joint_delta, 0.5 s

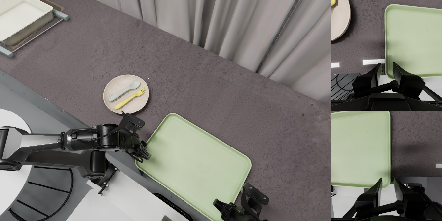R joints 57 52 -40 -8 67 60, 120 -170 61, 22 13 -97, -1 -99 -14, 29. L joints -48 48 -37 10 67 -51, 128 201 64, 30 -10 -95, -3 -100 9, 29. Camera -14 -10 802, 38 26 -89, 55 -83 0

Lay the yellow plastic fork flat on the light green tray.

R500496494500499497501 L506491497494493511501
